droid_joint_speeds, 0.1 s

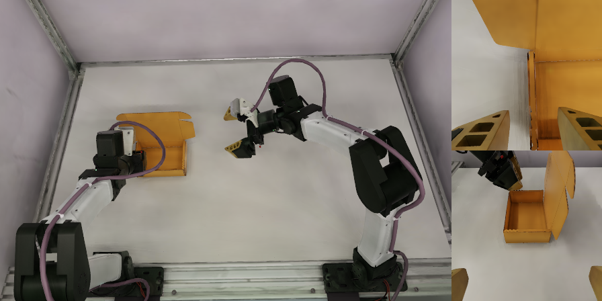R joints 27 110 74 -8 -55 -39, 351 28 152, -1 92 -40, 100 1 0, 92. L joints 0 73 33 -9 -1 -1, 324 306 74, 65 2 -76, 2 -100 -1, 35. Camera -141 21 943, 49 2 -87, -1 -100 -3

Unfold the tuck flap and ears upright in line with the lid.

[0.00, 0.00, 0.00, 0.00, 0.00, 0.00, 0.00, 0.32, -0.98, -0.09, -0.53, 0.42, 0.43, 0.34]
